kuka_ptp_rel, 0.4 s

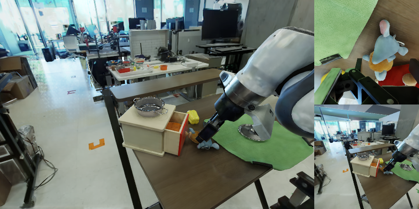R joints 4 49 5 -123 -24 198 1, 594 173 44, 38 23 -89, -51 86 1, 76. Camera 268 455 369, 83 -30 -46, -36 -93 -3

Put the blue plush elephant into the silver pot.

PTP_REL {A1 0.50, A2 2.05, A3 -0.26, A4 1.87, A5 0.25, A6 0.21, A7 -0.01}
